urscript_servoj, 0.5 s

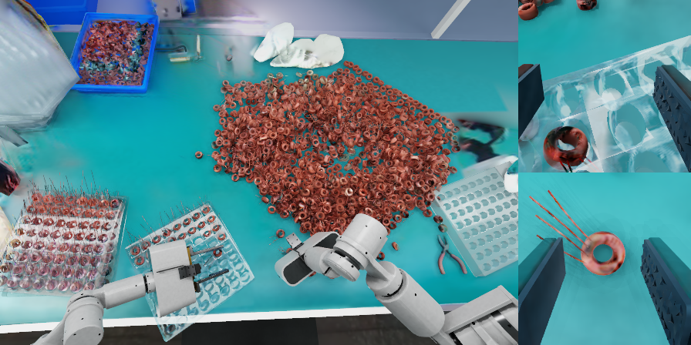R joints -39 89 42 -73 34 98 16, 461 -124 39, 15 8 -98, 51 -86 1, 38. L joints -103 -73 135 -97 -62 41 56, 449 83 54, 25 -86 -44, -97 -21 -14, 58. Camera 416 17 792, 37 -7 -93, -6 -100 5
servoj([-0.6887, 1.5480, 0.7386, -1.2694, 0.5988, 1.7076, 0.2831]) # right
rq_move(151) # right
servoj([-1.7987, -1.2759, 2.3611, -1.6936, -1.0876, 0.7114, 0.9740]) # left
rq_move(99) # left

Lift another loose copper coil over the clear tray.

servoj([-0.6948, 1.5497, 0.7352, -1.2572, 0.5938, 1.6939, 0.2760]) # right
rq_move(152) # right
servoj([-1.7943, -1.2758, 2.3611, -1.6922, -1.0876, 0.7098, 0.9739]) # left
